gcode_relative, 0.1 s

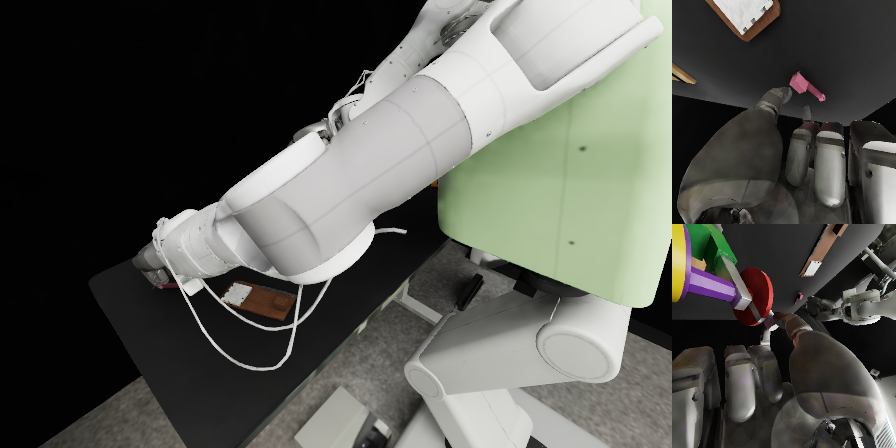R 509 98 195, 6 49 -87, -99 12 -1, 15, tips -42 -84 194, -41 -106 195, -24 -79 96, -4 -83 91, 16 -88 80. L 532 444 71, 23 -15 -96, 79 60 10, 29, tips -45 75 197, -44 112 197, -25 76 99, -5 79 94, 14 82 85. Camera -67 610 564, 53 -62 -57, -76 -65 0

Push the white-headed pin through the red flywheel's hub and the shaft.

T1 G91 G1 X-0.1 Y0.1 Z-0.8 A0.0 B0.0 C0.0 S0.0
T2 G91 G1 X0.0 Y0.0 Z0.0 A0.0 B0.0 C0.0 S31.5
